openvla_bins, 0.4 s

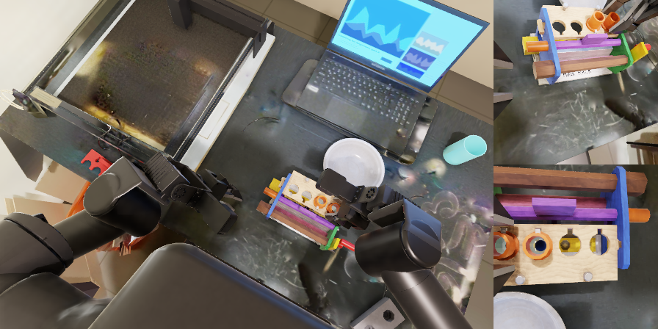R 227 113 777, -22 15 96, 49 -84 24, 41. L -36 89 727, 53 31 79, -59 80 8, 25. Camera 899, 0 -28 -96

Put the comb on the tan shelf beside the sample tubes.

128 128 128 128 128 128 100 85 100 83 95 106 166 59
